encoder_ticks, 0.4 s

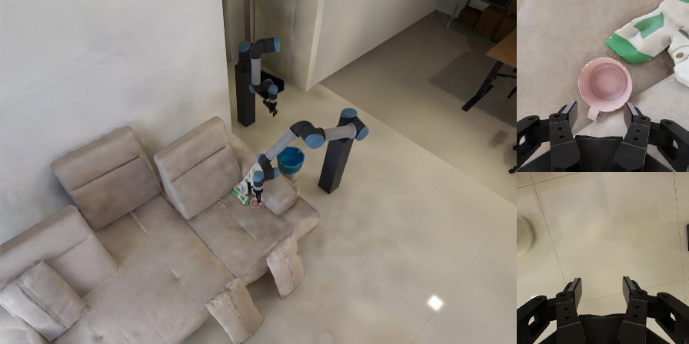R joints -116 -35 123 -178 -90 76, 79 -127 486, 0 0 -100, -20 -98 0, 48. L joints -197 -14 54 -131 -90 18, 816 490 480, 1 -1 -100, -58 -82 0, 54. Camera 1811 1575 2677, -42 -46 -79, -74 67 1
731,1653,3448,20,1025,2910,48,-193,1894,2665,555,1024,2257,54

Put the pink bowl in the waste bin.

731,1653,3448,20,1025,2910,48,-189,1912,2646,562,1024,2260,54
